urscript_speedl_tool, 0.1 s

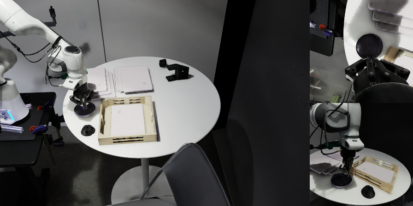R -377 951 1091, 0 100 0, 92 0 40, 7. Camera 1006, 0 65 76, 100 0 0

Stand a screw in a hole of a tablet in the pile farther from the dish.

speedl(in_tool([-0.006, 0.003, 0.002, 0.00, 0.00, 0.00]), a=5)
rq_move(235)
